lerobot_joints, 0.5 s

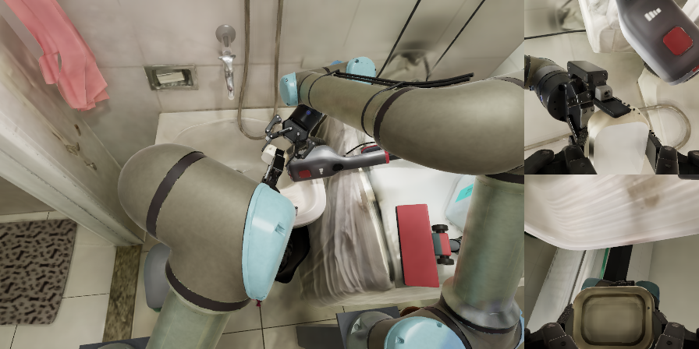R joints -77 -126 -87 -107 142 -161, 484 -111 112, -64 66 -39, -63 -75 -22, 74. L joints -125 -139 -126 75 104 -79, 477 -112 111, 92 -35 -18, -8 26 -96, 59. Camera 80 6 757, 48 -10 -87, -11 -99 6
{"right_j1.pos": -76.6, "right_j2.pos": -126.5, "right_j3.pos": -87.3, "right_j4.pos": -107.3, "right_j5.pos": 142.4, "right_j6.pos": -160.8, "right_grip.pos": 84, "left_j1.pos": -124.7, "left_j2.pos": -138.9, "left_j3.pos": -126.3, "left_j4.pos": 74.9, "left_j5.pos": 103.6, "left_j6.pos": -78.8, "left_grip.pos": 67}

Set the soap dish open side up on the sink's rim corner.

{"right_j1.pos": -76.6, "right_j2.pos": -126.5, "right_j3.pos": -87.3, "right_j4.pos": -107.3, "right_j5.pos": 142.4, "right_j6.pos": -160.8, "right_grip.pos": 38, "left_j1.pos": -124.7, "left_j2.pos": -138.9, "left_j3.pos": -126.3, "left_j4.pos": 74.9, "left_j5.pos": 103.6, "left_j6.pos": -78.8, "left_grip.pos": 87}
